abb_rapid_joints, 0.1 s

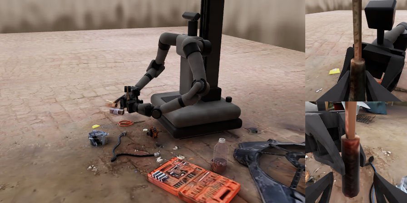R joints -5 41 -37 -94 24 -21 -43, 417 -2 201, 25 96 -12, 97 -25 0, 55. L joints -10 44 -44 -94 32 -27 -41, 414 4 233, 26 -97 -4, -97 -26 0, 20. Camera 868 1701 882, -32 -88 -34, -94 34 0
T_ROB_R: MoveAbsJ [-4.6,41.0,-37.2,-93.8,24.5,-20.8,-43.1], vmax, fine, tool0;
T_ROB_R: g_MoveTo 54.5;
T_ROB_L: MoveAbsJ [-9.7,44.5,-44.0,-93.8,31.8,-26.9,-40.7], vmax, fine, tool0;
T_ROB_L: g_MoveTo 19.7;

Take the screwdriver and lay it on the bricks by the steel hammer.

T_ROB_R: MoveAbsJ [-4.6,41.0,-37.2,-93.8,24.5,-20.7,-43.1], vmax, fine, tool0;
T_ROB_R: g_MoveTo 56.1;
T_ROB_L: g_MoveTo 0.0;
